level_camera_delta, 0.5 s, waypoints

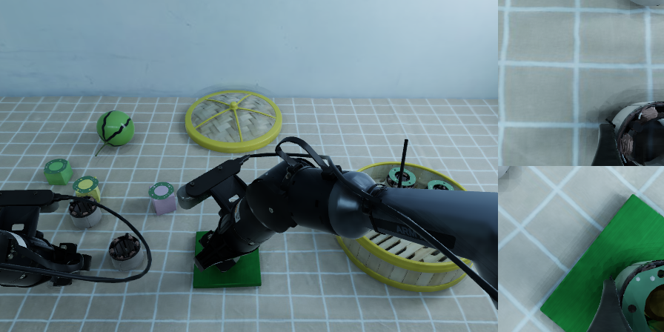R -34 475 354, -33 88 34, 72 0 70, 45. L -278 489 323, 0 88 48, 100 0 0, 45. Camera 514, 0 67 75, 100 -1 0

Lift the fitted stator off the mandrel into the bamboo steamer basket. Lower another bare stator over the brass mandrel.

R513446509499497499493 L522438507500505500493
